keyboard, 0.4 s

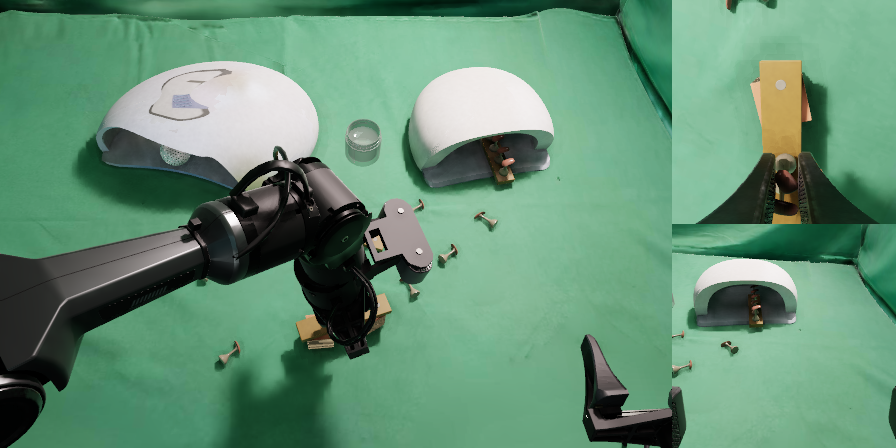R 281 529 180, -5 29 96, 100 -5 6, 100. L 7 610 252, 14 99 6, 32 1 -95, 11. Camera 681, 0 86 50, 100 0 0

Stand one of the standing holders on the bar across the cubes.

L> f1 x4
